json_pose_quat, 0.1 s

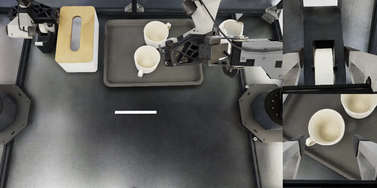R 159 -97 211, 52 45 -73, 49 -85 -17, 61. L 311 337 38, -1 -1 -100, 2 100 -1, 51. Camera -127 -1 691, 28 -3 -96, -1 -100 2
{"right": {"position": [0.159, -0.097, 0.211], "rotation": [0.171, -0.906, -0.208, -0.326], "gripper": 0.061}, "left": {"position": [0.311, 0.337, 0.038], "rotation": [0.003, -0.012, -1.000, 0.003], "gripper": 0.051}}

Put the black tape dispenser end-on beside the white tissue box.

{"left": {"position": [0.306, 0.340, 0.030], "rotation": [0.011, -0.007, -1.000, 0.000], "gripper": 0.010}}
